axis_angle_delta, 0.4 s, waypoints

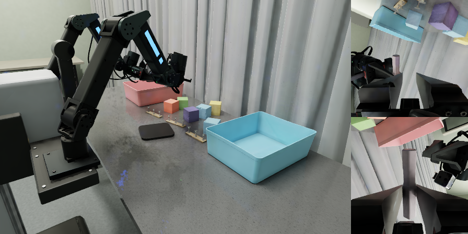R 485 33 243, 41 90 -15, -85 44 31, 20. L 465 122 209, 44 -88 -20, 81 48 -33, 24. Camera -80 -836 470, 52 76 -39, 82 -57 -1

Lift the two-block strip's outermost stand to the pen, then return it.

right position: 1.7 9.6 -0.6; rotation: -0.15 0.00 0.99 12.8; gripper: 0.0
left position: -1.3 4.4 -5.9; rotation: 0.38 0.04 0.93 26.8; gripper: 2.3
